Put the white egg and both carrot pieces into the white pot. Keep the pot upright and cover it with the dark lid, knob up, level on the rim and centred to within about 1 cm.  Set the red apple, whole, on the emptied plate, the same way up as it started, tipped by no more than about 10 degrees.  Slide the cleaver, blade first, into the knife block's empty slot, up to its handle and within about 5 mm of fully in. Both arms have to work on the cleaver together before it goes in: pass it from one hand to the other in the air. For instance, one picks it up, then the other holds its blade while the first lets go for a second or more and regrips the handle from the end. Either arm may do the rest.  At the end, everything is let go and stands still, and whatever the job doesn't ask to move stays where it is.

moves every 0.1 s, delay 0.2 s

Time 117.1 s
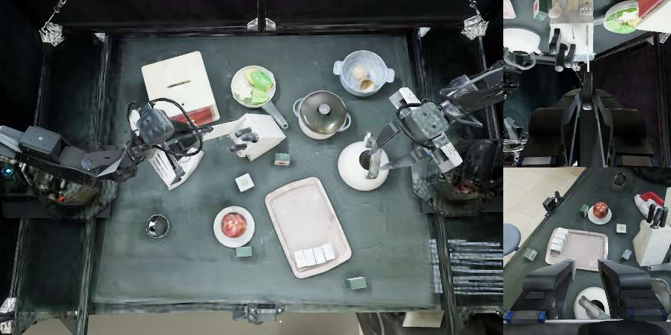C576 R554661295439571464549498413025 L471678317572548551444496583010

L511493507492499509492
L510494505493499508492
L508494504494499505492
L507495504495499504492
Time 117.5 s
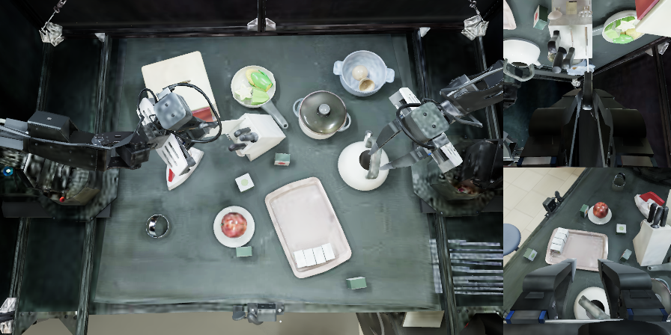C576 R554661295439571464549498413025 L474677319565560547444495583010

L508496504495499504492
L508497504496500504492
L509496504496500503492
L506496502497500501492
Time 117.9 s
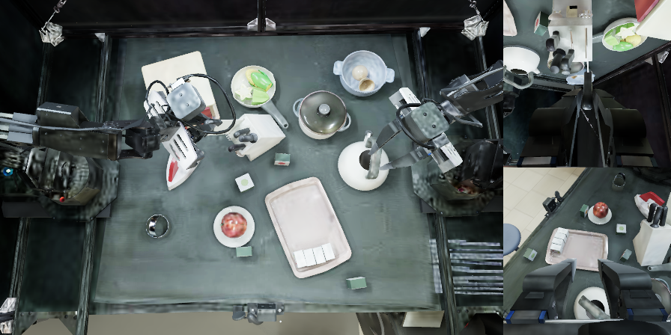C576 R554661295439571464549498413025 L477678321560567544444496583010

L504495501
L503495499
L502495500
L502494499
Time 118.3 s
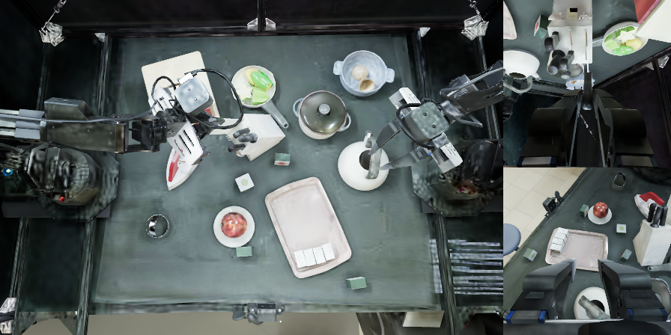C576 R554661295439571464549498413025 L478678321558570543444496582010

L502494499
L502495499
L501496500
L501497500
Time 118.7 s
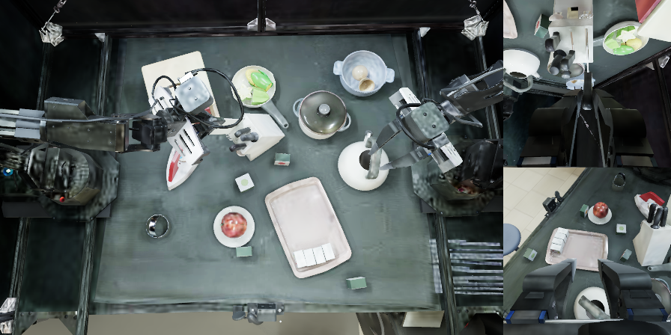C576 R554661295439571464549498413025 L478677321558570542444497583010

L500498500
L500498499
L500498499
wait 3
L505505502499500501492
L509511505499501502492
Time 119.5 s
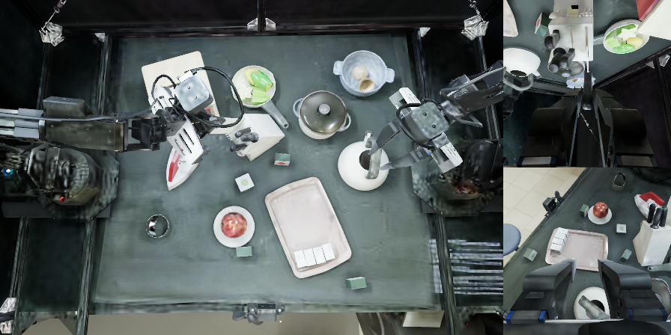C576 R554661295439571464549498413025 L478677321558569542444497583010

L514521509
L515527511
L511521508
L507522507
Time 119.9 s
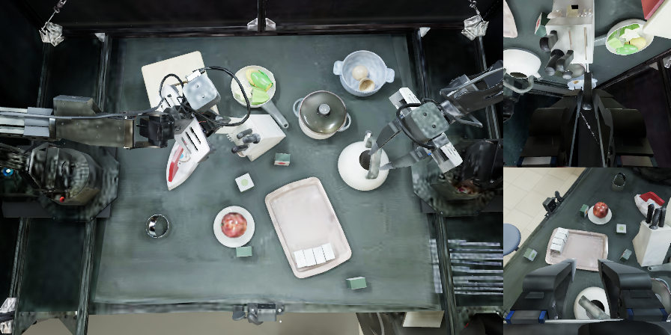C576 R554661295439571464549498413025 L482680323559570541445498583010

L506524507
L506524507
L503521506
L501518506
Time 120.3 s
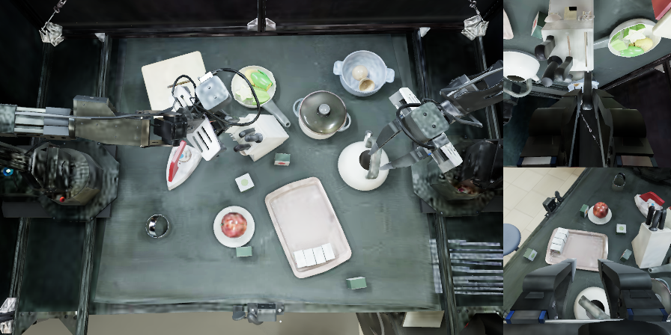C576 R554661295439571464549498413025 L486685325559570541445498584010

L501517505
L501516505
L500516505
L500516505
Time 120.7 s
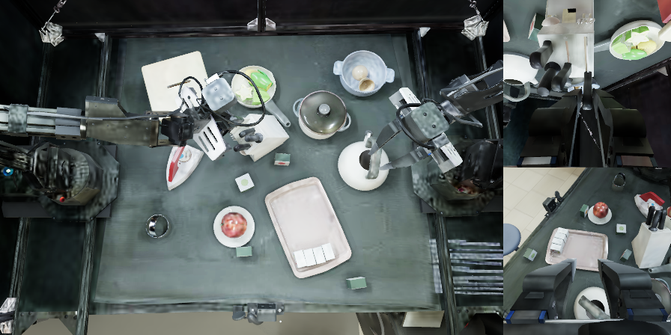C576 R554661295439571464549498413025 L488689326559569541445498584010

L499516505
L498514505499498503492
L497510504
L496509503
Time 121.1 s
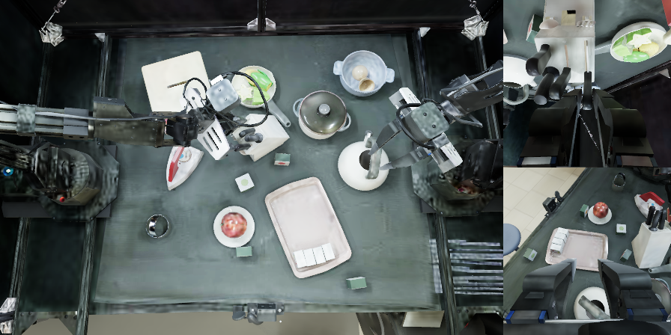C576 R554661295439571464549498413025 L489692327559569541446498584010

L496507503
L496507503
L496505503
L497504502
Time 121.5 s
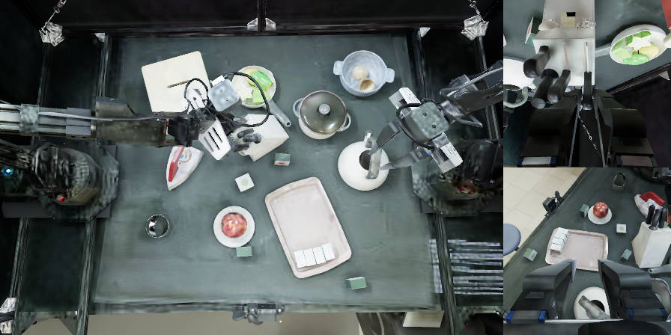C576 R554661295439571464549498413025 L489693327559570541445497584010

L498504500
L498504500
L498504500
L498503500
L498503500
L499502500
L499502500
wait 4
L500500500500500500516
L500500500500500500516
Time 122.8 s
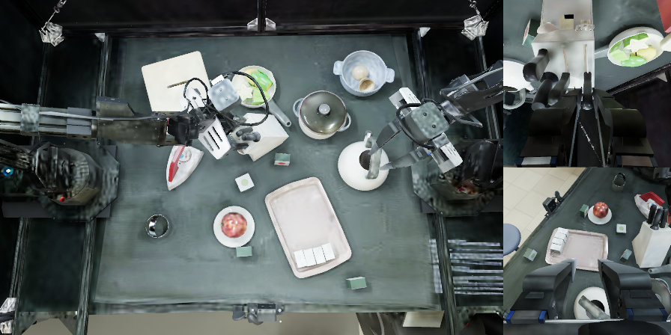C576 R554661295439571464549498413025 L489693328558571541445497583010

L500500500500500500512
L503494499
L503494499
L503494499
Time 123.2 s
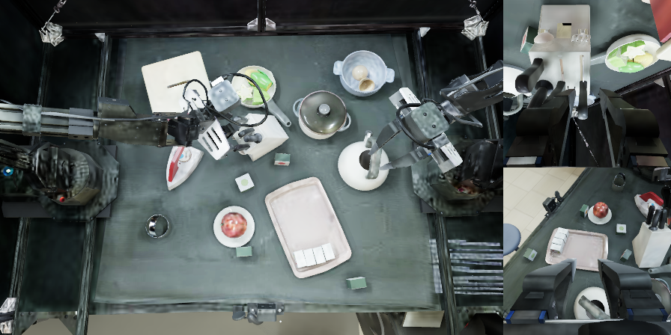C576 R554661295439571464549498413025 L487696328556572541444496583024

L503494499
L492481492
L480469485
L473470479
L474479479
L477490482
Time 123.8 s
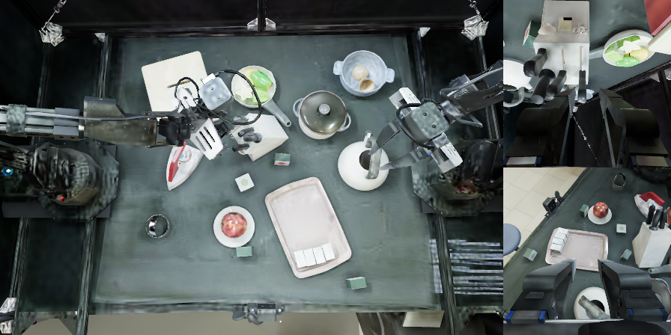C576 R554661295439571464549498413025 L484689326557571542443497582024

L481494486
L485497489
L487498491
L489500491
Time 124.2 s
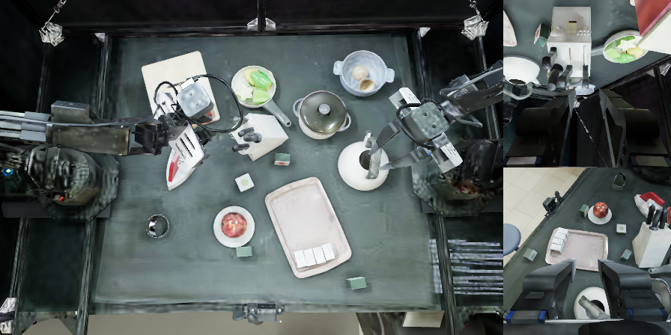C576 R554661295439571464549498413025 L477683321558570542444497583024

L491501492
L492502493
L492502493
L492501493
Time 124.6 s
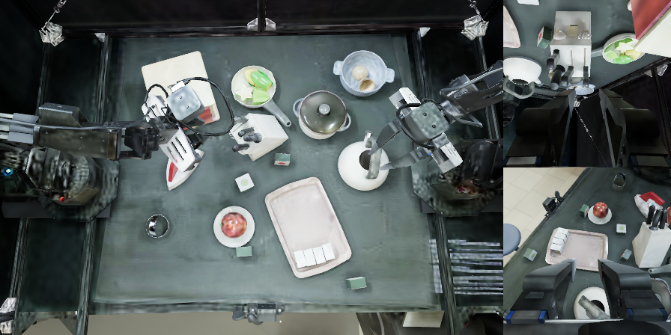C576 R554661295439571464549498413025 L473681319558570541444498583024

L493502494
L496503496
L497504497
L499504497
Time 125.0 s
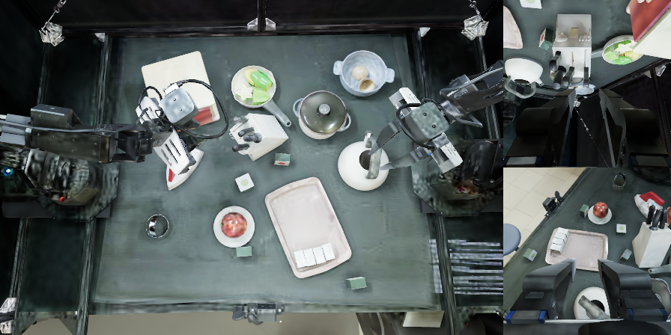C576 R554661295439571464549498413025 L471680317558570541444498583024

L499505498
L499505498
L499505498
L499503498
L500503499
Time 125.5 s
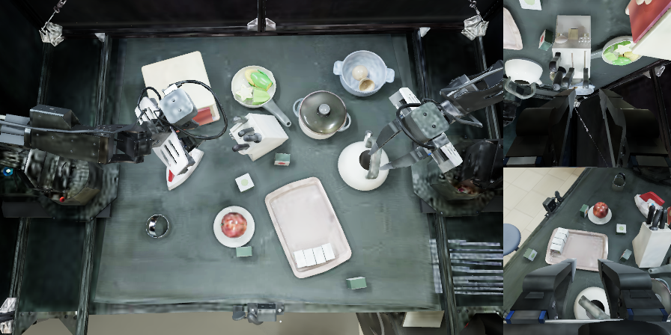C576 R554661295439571464549498413025 L471681317557571541444498583024

L500502500
hold
hold
hold
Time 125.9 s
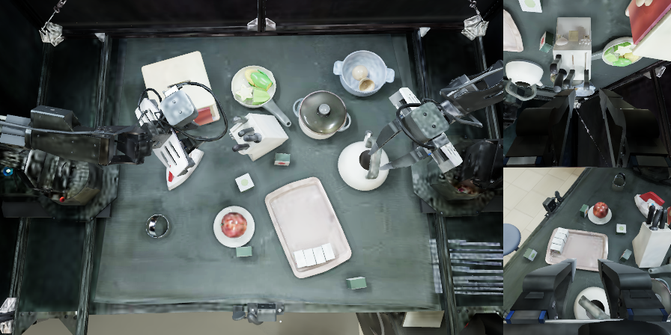C576 R554661295439571464549498413025 L471681317557571541444497583024

hold
hold
hold
hold
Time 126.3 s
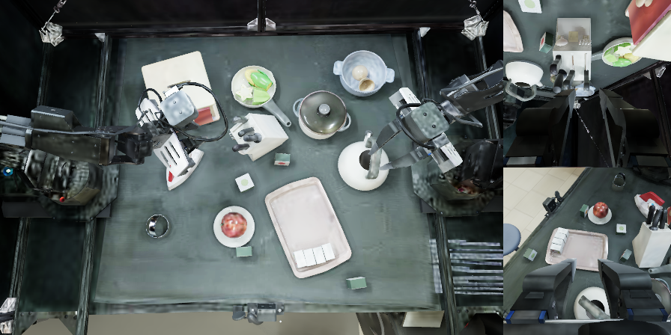C576 R554661295439571464549498413025 L471681317557571541444497583024

hold
hold
hold
hold
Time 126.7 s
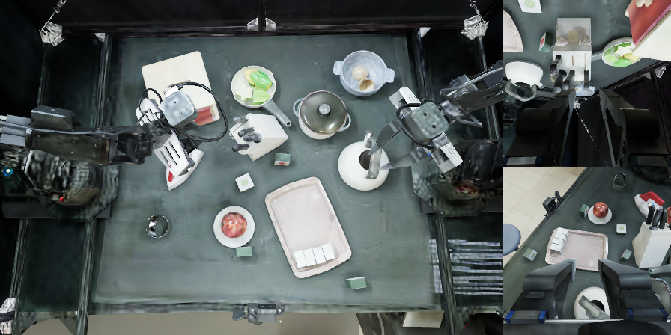C576 R554661295439571464549498413025 L471681317557571541444497583024

hold
hold
hold
hold
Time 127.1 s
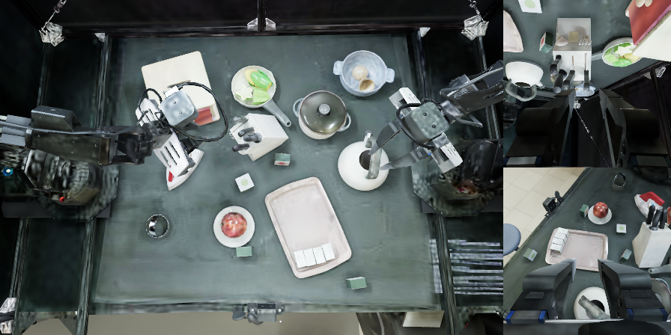C576 R554661295439571464549498413025 L471681317557571541444497583024

done
